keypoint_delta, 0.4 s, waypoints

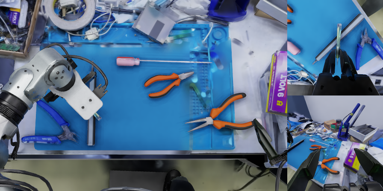R 271 674 94, -40 25 88, 91 3 41, 82. L -123 805 146, 20 96 -20, -72 0 -70, 10. Camera 847, 2 98 19, 100 -2 0

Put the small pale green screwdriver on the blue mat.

R500500500496500498504500502 L536501496481499499475500475
